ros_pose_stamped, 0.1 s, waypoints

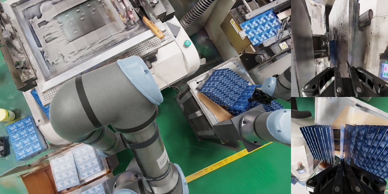R 104 -469 -201, 7 48 -87, -85 -43 -31, 2. L 482 173 50, 88 5 -47, -47 -2 -88, 27. Camera 183 153 858, 17 -8 -98, -42 -91 0
right_pose: {position: {x: 0.1044, y: -0.4691, z: -0.2008}, orientation: {x: -0.840, y: 0.481, z: 0.090, w: 0.234}}
right_gripper: {position: 0.0022}
left_pose: {position: {x: 0.4819, y: 0.1730, z: 0.0497}, orientation: {x: -0.620, y: 0.591, z: -0.355, w: 0.375}}
left_gripper: {position: 0.0269}

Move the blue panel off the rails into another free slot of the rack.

right_pose: {position: {x: 0.1095, y: -0.4646, z: -0.2195}, orientation: {x: -0.840, y: 0.481, z: 0.090, w: 0.234}}
right_gripper: {position: 0.0000}
left_pose: {position: {x: 0.4823, y: 0.1722, z: 0.0495}, orientation: {x: -0.620, y: 0.589, z: -0.358, w: 0.376}}
